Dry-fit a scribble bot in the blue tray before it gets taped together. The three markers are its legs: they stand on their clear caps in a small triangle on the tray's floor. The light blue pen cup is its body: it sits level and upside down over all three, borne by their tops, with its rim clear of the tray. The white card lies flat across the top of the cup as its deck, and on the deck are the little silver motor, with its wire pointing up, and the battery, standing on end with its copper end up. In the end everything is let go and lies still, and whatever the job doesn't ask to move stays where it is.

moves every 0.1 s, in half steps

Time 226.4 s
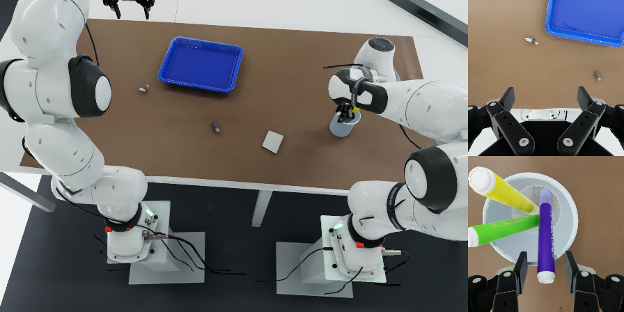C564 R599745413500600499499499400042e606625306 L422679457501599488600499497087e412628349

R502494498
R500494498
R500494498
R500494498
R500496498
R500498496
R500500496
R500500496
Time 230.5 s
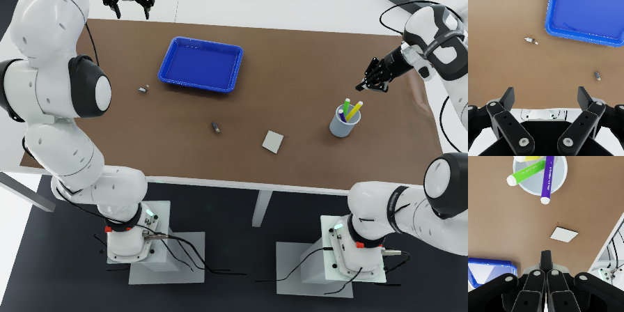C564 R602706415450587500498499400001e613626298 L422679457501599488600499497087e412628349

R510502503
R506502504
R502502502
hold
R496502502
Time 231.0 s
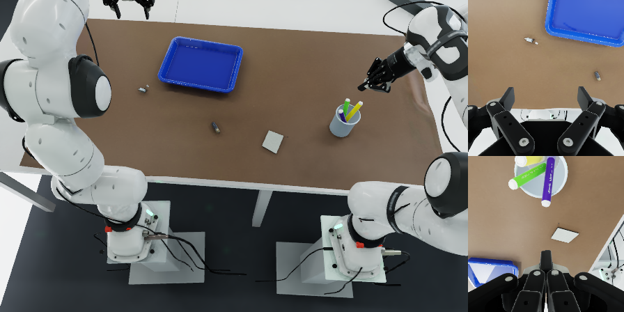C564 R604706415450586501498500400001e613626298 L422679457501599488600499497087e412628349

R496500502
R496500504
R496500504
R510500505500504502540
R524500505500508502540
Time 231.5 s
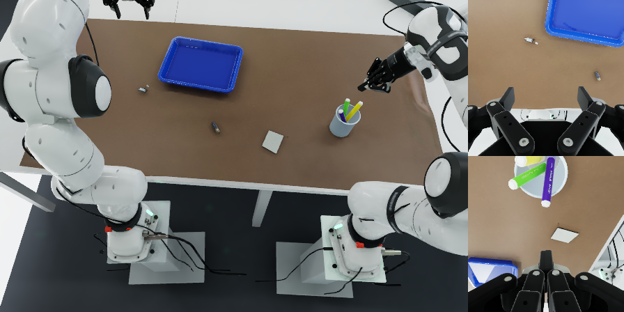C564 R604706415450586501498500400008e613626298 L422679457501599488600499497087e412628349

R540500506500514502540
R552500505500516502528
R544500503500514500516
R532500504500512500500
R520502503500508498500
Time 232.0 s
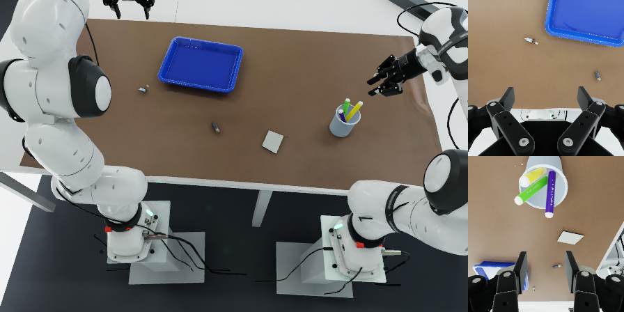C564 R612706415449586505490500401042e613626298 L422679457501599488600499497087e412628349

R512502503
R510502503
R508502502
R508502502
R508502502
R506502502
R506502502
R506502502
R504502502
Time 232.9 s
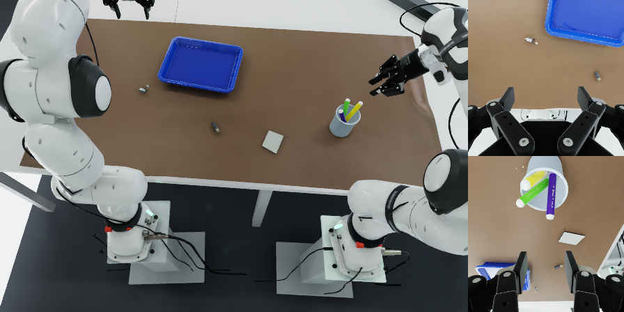C564 R613705415449586506489500401042e613626298 L422679457501599488600499497087e412628349

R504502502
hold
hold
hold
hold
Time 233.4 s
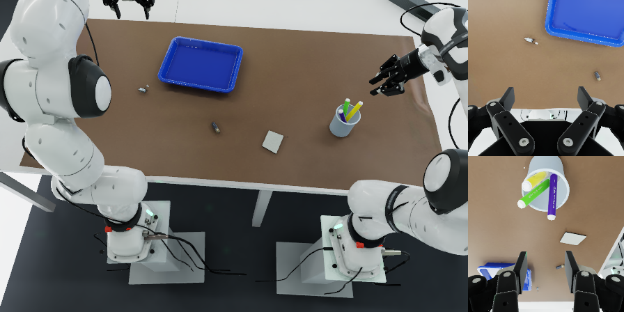C564 R613706416449586507488500401042e613626298 L422679457501599488600499497087e412628349

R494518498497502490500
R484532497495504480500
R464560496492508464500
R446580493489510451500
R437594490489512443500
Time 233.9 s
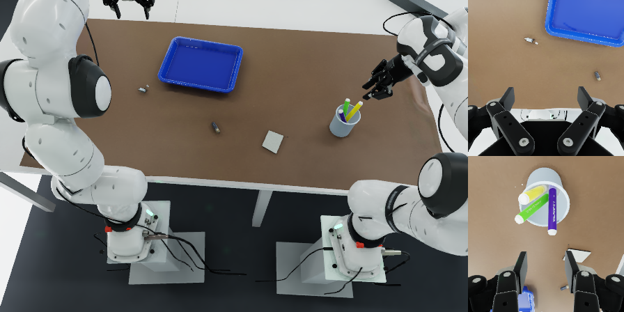C564 R609715416465594504483498402042e610626298 L422679457501599488600499497087e412628349

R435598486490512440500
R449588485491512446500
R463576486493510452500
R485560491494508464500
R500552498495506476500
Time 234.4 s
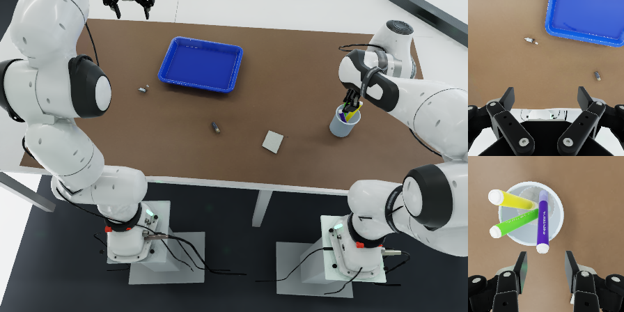C564 R599730413497600500475499403042e604627298 L422679457501599488600499497087e412628349

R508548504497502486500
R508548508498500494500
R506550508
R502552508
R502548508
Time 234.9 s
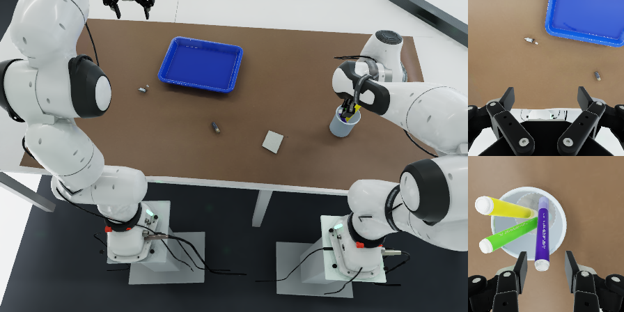C564 R601738413500600500474500403042e603626301 L422679457501599488600499497087e412628349

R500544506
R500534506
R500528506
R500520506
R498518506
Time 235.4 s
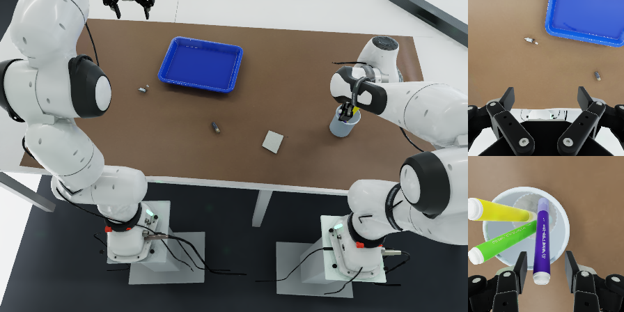C564 R601743413500600500474500403042e604626304 L422679457501599488600499497087e412628349

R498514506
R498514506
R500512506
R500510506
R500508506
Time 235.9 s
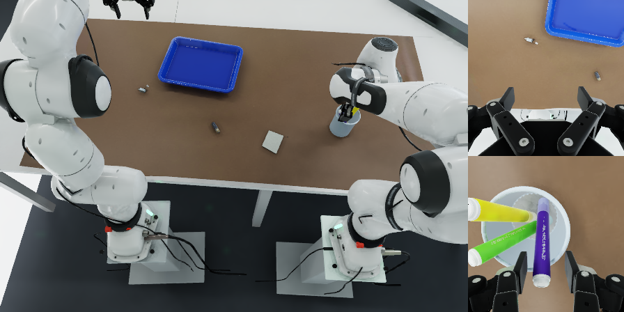C564 R601744414500600500474500403042e604625305 L422679457501599488600499497087e412628349

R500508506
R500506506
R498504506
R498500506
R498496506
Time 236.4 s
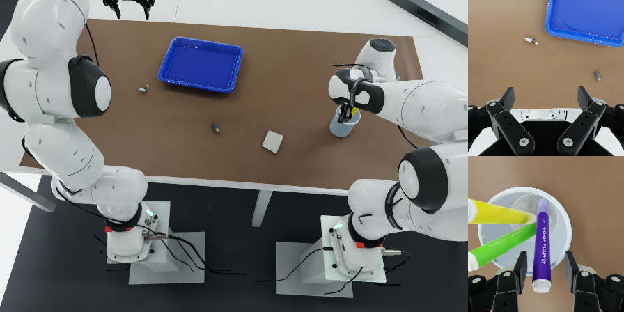C564 R601745414501600499475500403042e603625306 L422679457501599488600499497087e412628349

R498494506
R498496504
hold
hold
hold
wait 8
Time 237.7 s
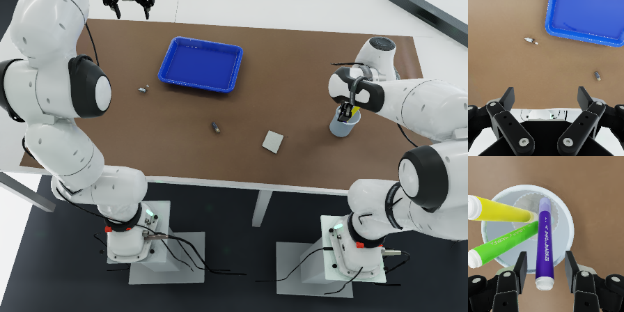C564 R600745414501600499475499403042e603625307 L422679457501599488600499497087e412628349

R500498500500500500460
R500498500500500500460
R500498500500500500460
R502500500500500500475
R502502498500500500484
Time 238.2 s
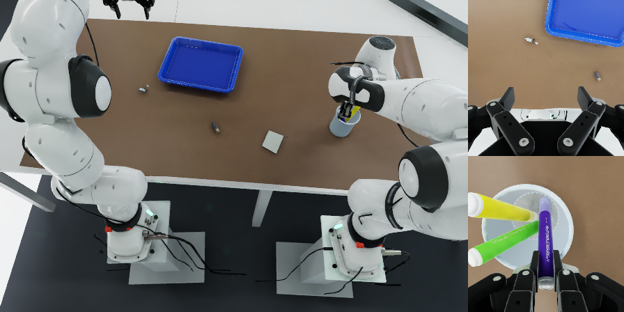C564 R600745414501600499475499403017e603625307 L422679457501599488600499497087e412628349

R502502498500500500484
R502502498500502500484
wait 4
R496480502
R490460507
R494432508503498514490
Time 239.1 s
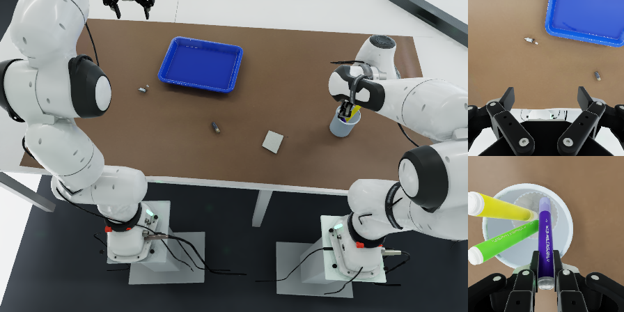C564 R600743415500600498474498403017e604625306 L422679457501599488600499497087e412628349

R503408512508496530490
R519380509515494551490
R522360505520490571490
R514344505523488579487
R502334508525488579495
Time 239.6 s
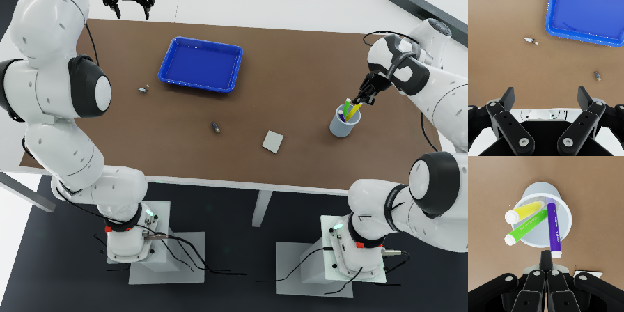C564 R608724416471596503476496403000e607626300 L422679457501599488600499497087e412628349

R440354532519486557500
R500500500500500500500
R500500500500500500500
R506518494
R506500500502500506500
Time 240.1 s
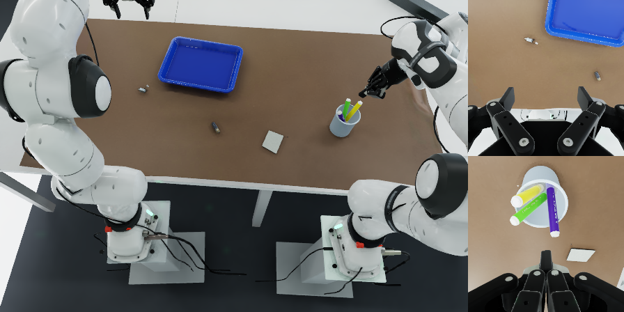C564 R609716416462592505476495403000e610626298 L422679457501599488600499497087e412628349

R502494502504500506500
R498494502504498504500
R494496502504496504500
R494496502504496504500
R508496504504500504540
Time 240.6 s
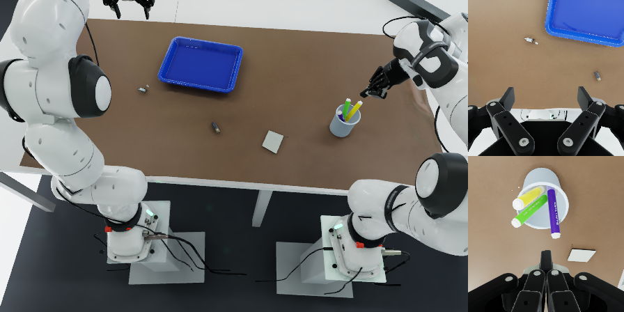C564 R610716416462592505476496403001e610626298 L422679457501599488600499497087e412628349

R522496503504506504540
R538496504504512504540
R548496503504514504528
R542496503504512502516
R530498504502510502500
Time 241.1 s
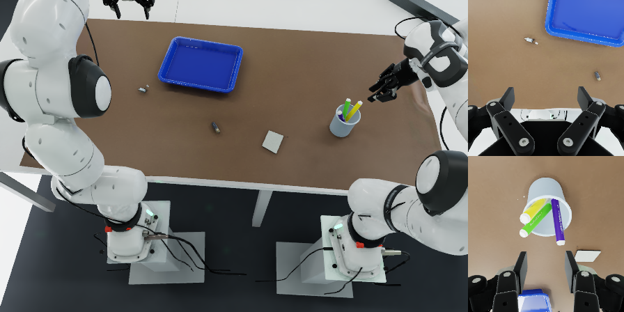C564 R617715416460591509470496405042e610626298 L422679457501599488600499497087e412628349

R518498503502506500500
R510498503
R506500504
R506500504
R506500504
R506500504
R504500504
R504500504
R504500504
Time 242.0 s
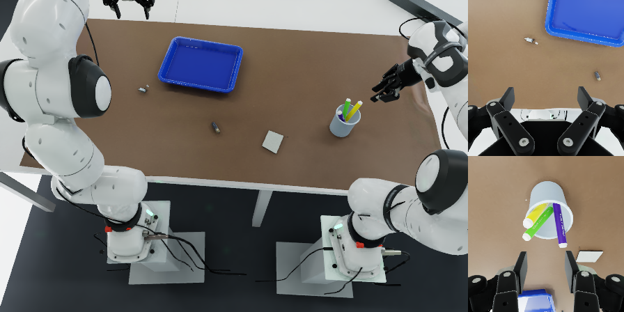C564 R619715416460591510468496405042e609626298 L422679457501599488600499497087e412628349

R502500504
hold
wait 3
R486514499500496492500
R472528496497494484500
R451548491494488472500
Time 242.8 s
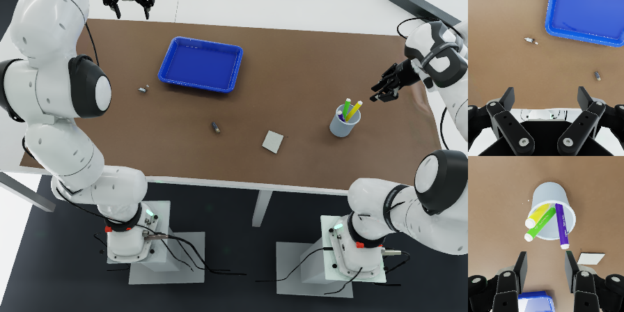C564 R618717417463593509470498405042e609626298 L422679457501599488600499497087e412628349

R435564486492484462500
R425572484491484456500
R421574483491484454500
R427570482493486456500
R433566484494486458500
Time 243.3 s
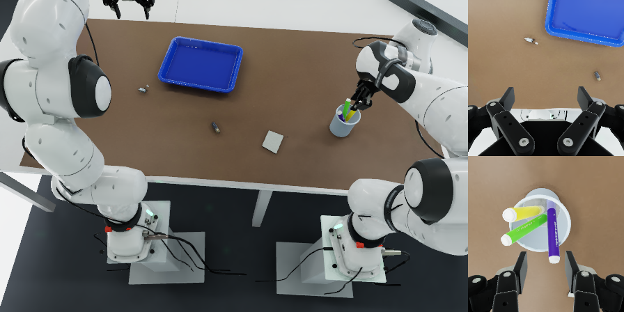C564 R605729415488599502481499402042e605627299 L422679457501599488600499497087e412628349

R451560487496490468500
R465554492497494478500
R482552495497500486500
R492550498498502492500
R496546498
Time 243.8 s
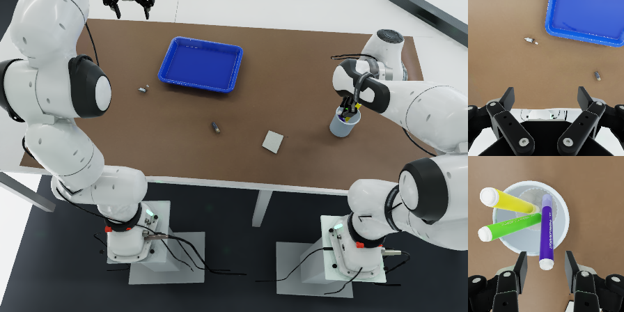C564 R600738414498600500486500401042e603626302 L422679457501599488600499497087e412628349

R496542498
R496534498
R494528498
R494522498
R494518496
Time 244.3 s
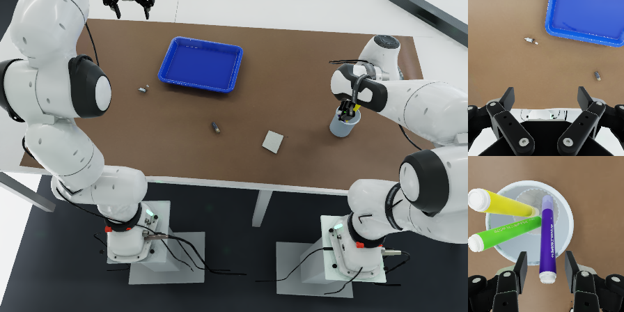C564 R600743414498600499486499401042e603626305 L422679457501599488600499497087e412628349

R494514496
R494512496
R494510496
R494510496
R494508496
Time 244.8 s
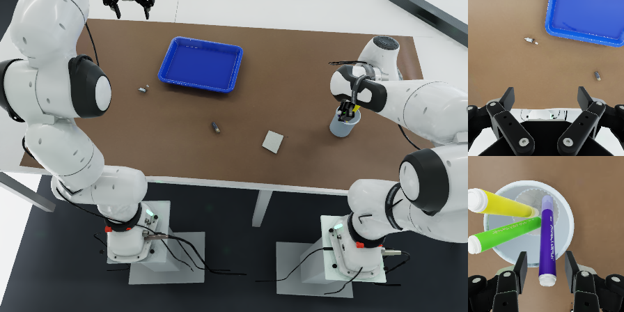C564 R600744414498600499486499401042e603625305 L422679457501599488600499497087e412628349

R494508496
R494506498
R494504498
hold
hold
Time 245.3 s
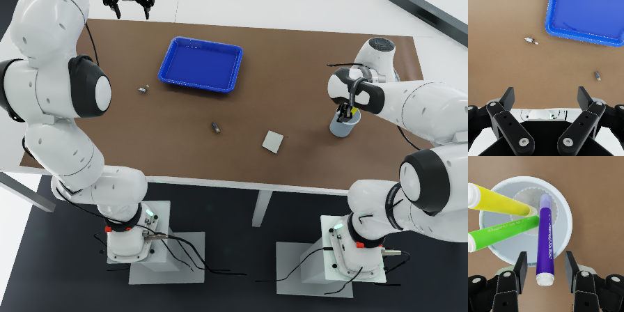C564 R599744413500600499485499401042e604625306 L422679457501599488600499497087e412628349

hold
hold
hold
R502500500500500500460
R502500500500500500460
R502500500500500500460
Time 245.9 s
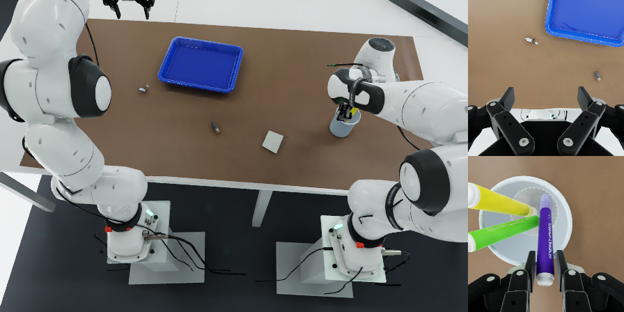C564 R599744413500600499485499401021e604625306 L422679457501599488600499497087e412628349

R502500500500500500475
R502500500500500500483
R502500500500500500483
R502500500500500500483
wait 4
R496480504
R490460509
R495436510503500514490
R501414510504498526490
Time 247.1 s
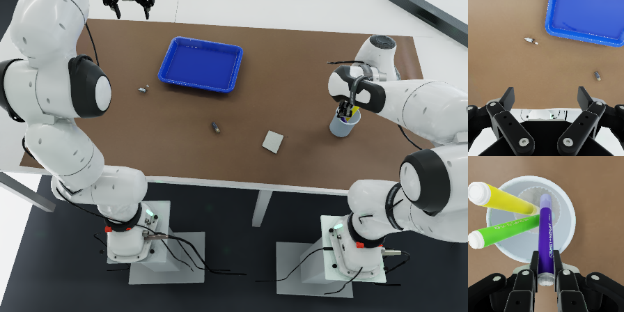C564 R599742415499600500484500401017e604625305 L422679457501599488600499497087e412628349

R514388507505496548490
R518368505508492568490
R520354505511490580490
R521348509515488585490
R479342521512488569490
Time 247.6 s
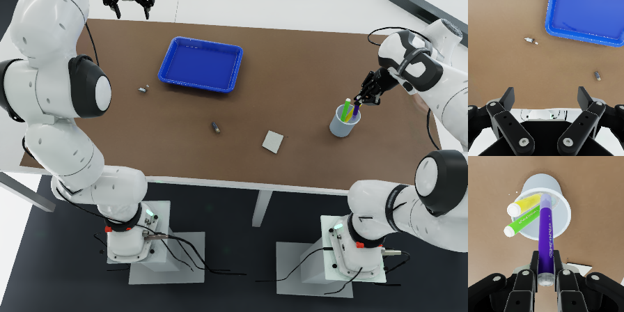C564 R608722416463593503486498401017e610626300 L422679457501599488600499497087e412628349

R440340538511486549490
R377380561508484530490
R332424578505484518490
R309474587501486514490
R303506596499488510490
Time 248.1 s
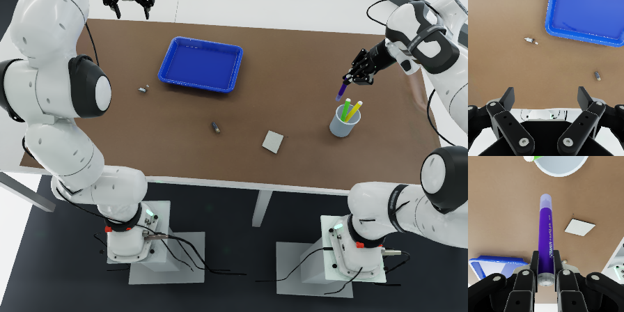C564 R589707425451587504493501400017e612625304 L422679457501599488600499497087e412628349

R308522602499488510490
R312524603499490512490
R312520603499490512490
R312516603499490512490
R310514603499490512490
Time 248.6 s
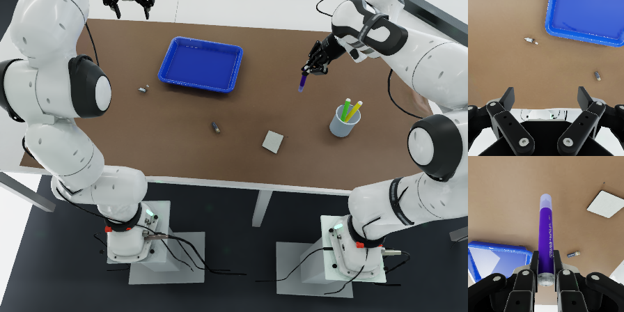C564 R558714440452588501499501400017e609625325 L422679457501599488600499497087e412628349

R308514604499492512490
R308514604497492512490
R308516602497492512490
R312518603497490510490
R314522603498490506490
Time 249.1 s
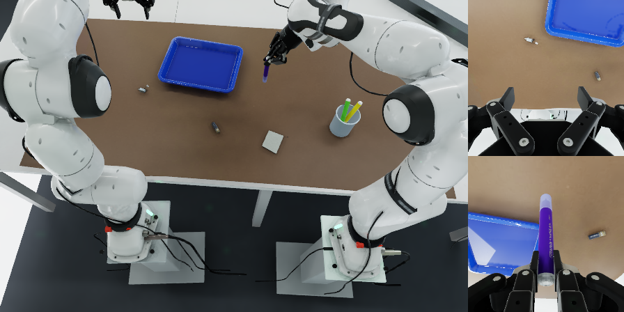C564 R526720456449586498504500400017e603631348 L422679457501599488600499497087e412628349

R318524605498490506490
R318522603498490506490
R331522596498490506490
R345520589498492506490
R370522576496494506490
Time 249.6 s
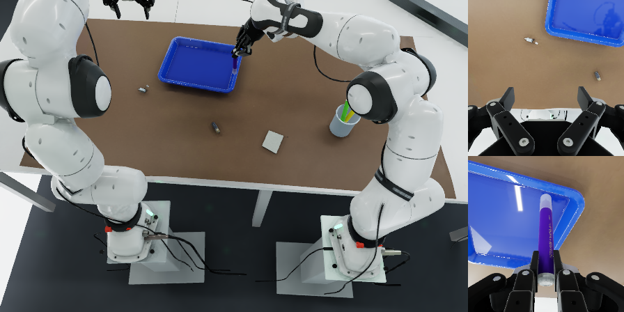C564 R498727470449586497508501400017e591647370 L422679457501599488600499497087e412628349

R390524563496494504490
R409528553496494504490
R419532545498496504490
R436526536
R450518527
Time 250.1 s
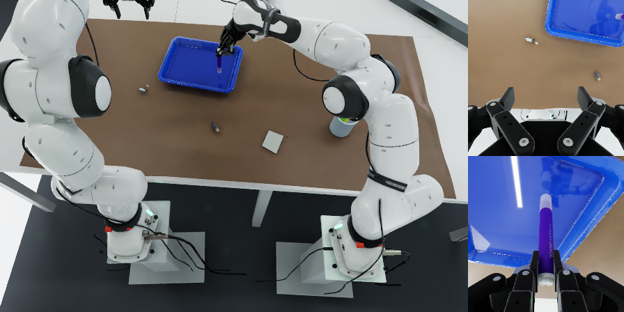C564 R483735478448585496510501400017e583662380 L422679457501599488600499497087e412628349

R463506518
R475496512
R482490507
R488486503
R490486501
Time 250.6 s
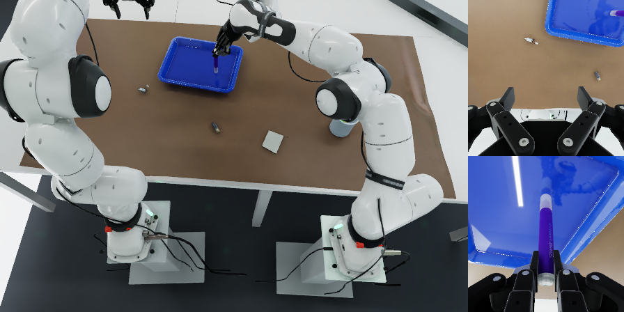C564 R481737480447585496510501400017e581667382 L422679457501599488600499497087e412628349

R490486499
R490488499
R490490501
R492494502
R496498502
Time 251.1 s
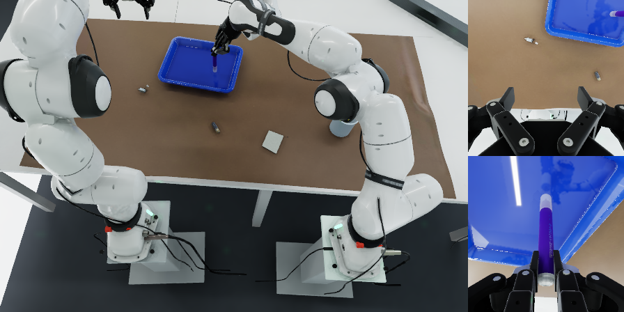C564 R479736480447585495511500401017e580669382 L422679457501599488600499497087e412628349

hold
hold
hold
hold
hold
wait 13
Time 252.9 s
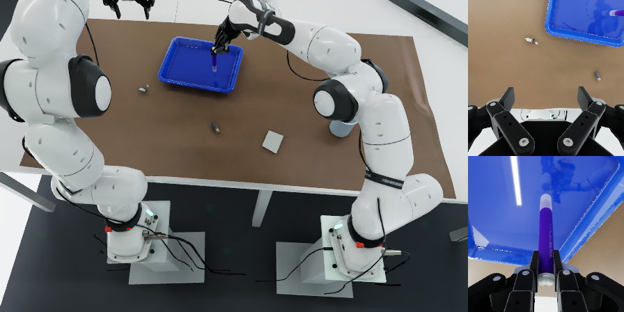C564 R479736481447585495511500401017e580669382 L422679457501599488600499497087e412628349

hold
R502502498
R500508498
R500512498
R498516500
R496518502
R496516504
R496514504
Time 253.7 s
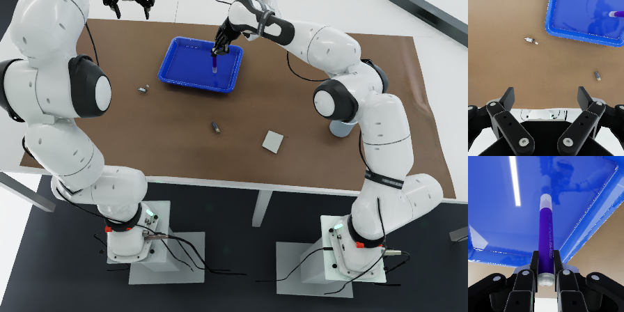C564 R479737480447585494511500401017e580669382 L422679457501599488600499497087e412628349

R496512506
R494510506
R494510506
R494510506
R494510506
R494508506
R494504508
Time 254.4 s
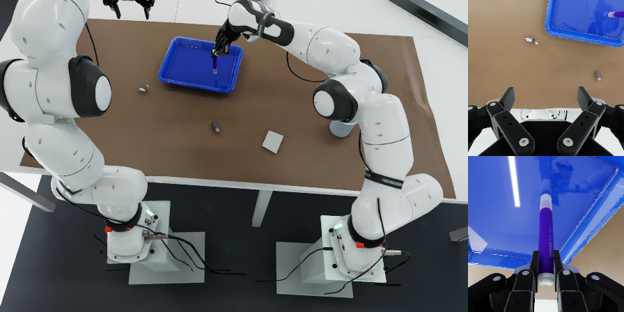C564 R479738480448585494511499401017e579670383 L422679457501599488600499497087e412628349

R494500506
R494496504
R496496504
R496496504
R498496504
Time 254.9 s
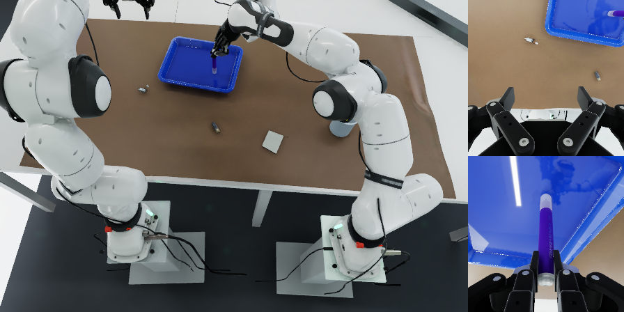C564 R479738480447585495510500401017e579670383 L422679457501599488600499497087e412628349

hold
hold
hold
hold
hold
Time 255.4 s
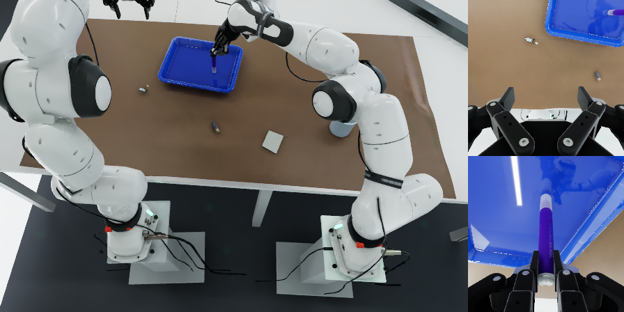C564 R479738481447585495510501401017e579671383 L422679457501599488600499497087e412628349

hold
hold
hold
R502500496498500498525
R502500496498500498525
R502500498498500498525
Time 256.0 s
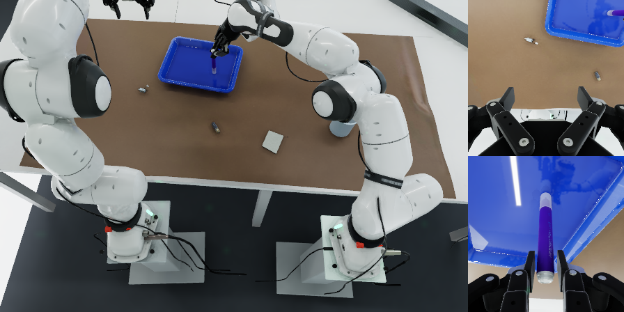C564 R479738481447585494511500401032e579671383 L422679457501599488600499497087e412628349

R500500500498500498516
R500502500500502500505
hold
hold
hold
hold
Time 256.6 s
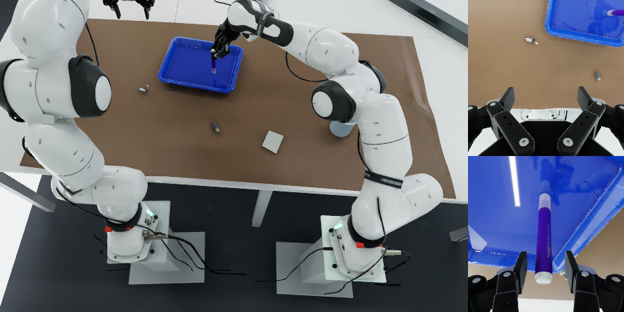C564 R479738481448585494511500401042e579671383 L422679457501599488600499497087e412628349

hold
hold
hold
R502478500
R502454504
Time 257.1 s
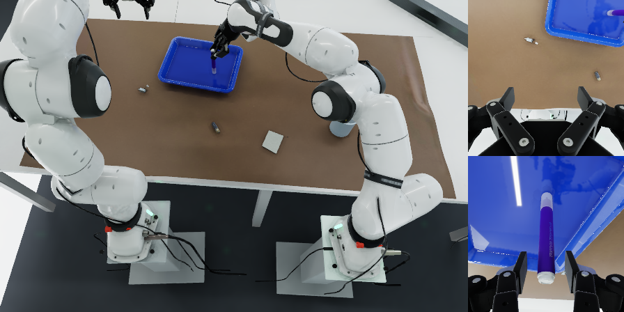C564 R478738481447585495510500401042e579671383 L422679457501599488600499497087e412628349

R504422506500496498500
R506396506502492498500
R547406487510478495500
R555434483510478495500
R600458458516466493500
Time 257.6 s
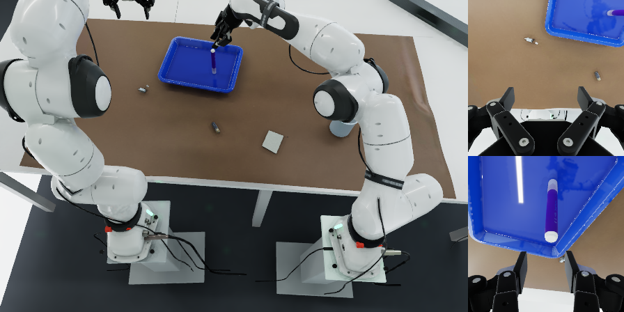C564 R481724482447585496516505401042e581667381 L422679457501599488600499497087e412628349

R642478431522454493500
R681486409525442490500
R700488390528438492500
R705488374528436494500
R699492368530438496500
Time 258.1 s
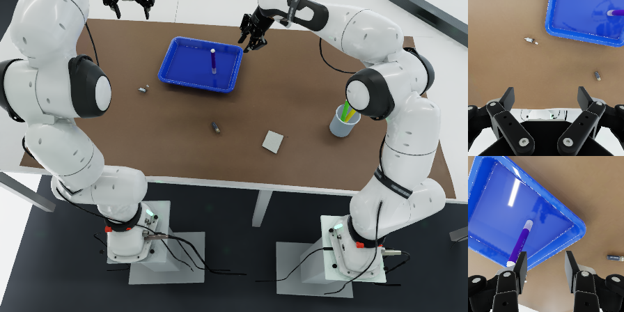C564 R512722474455589495549519415042e595647370 L422679457501599488600499497087e412628349

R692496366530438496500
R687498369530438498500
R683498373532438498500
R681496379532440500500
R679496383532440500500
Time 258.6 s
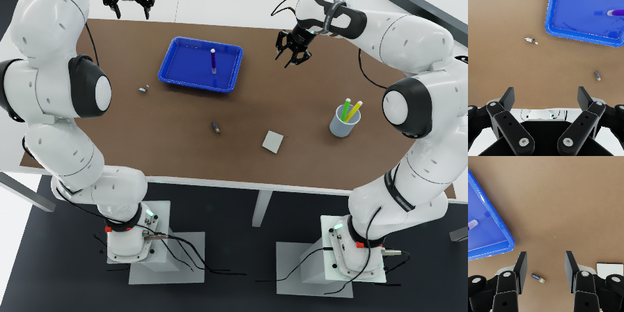C564 R548723456462592496578529445042e606631348 L422679457501599488600499497087e412628349

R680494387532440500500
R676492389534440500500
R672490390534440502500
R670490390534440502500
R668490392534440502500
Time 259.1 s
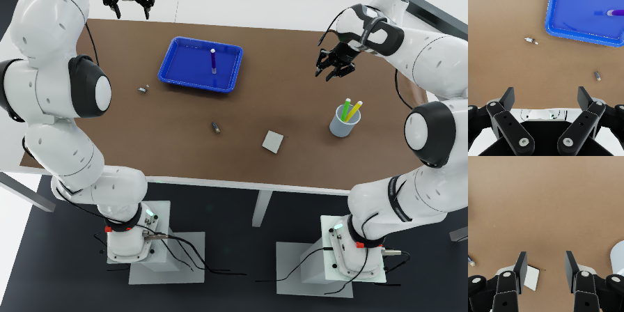C564 R583724440466594501593533485042e611625327 L422679457501599488600499497087e412628349

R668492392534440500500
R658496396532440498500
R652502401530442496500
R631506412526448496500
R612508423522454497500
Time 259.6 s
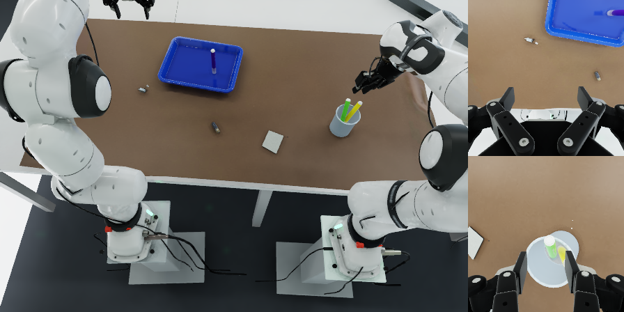C564 R614726425466594507592532522042e614624311 L422679457501599488600499497087e412628349

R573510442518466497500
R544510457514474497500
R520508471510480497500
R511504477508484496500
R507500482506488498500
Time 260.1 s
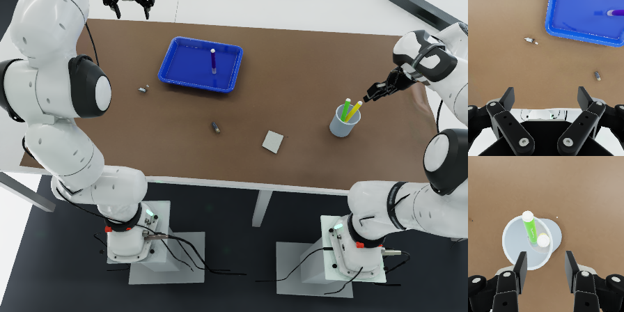C564 R622729420465593509589530535042e615625307 L422679457501599488600499497087e412628349

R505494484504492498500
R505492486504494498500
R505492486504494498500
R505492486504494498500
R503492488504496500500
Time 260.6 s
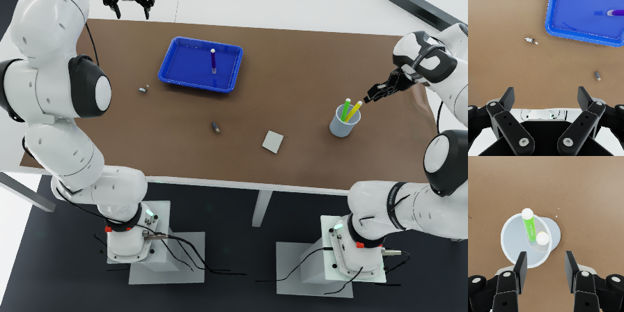C564 R622729420466594509588528537042e614625307 L422679457501599488600499497087e412628349

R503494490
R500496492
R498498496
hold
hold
